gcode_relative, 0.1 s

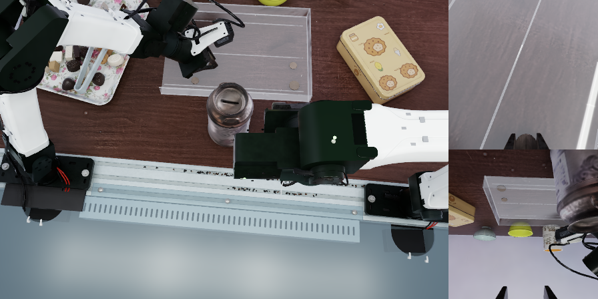R 96 -91 237, 71 6 -70, -9 100 -1, 29. L 301 65 18, 21 -60 -77, -92 -38 5, 17. Camera -166 5 817, 30 1 -95, 9 -100 2

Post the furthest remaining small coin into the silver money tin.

T1 G91 G1 X-1.8 Y-18.8 Z-0.2 A3.4 B0.9 C-2.5 S27.6
T2 G91 G1 X-6.1 Y12.7 Z22.4 A4.4 B-3.3 C-1.9 S13.1
